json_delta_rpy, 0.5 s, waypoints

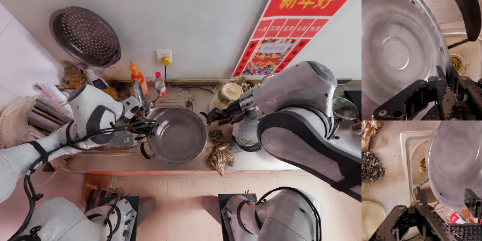R 356 -149 310, 9 40 -91, 0 91 40, 55. L 350 132 199, -5 -44 -90, 7 90 -44, 12. Camera 131 4 825, 42 -2 -91, -2 -100 2

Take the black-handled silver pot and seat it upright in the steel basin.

{"right": {"position": {"x": -22.9, "y": -28.5, "z": -9.0}, "rotation": {"roll": 1.8, "pitch": 4.0, "yaw": -2.3}, "grip": 0.64}, "left": {"position": {"x": 4.5, "y": -33.0, "z": 52.4}, "rotation": {"roll": 0.0, "pitch": 0.2, "yaw": -0.1}, "grip": 0.00}}
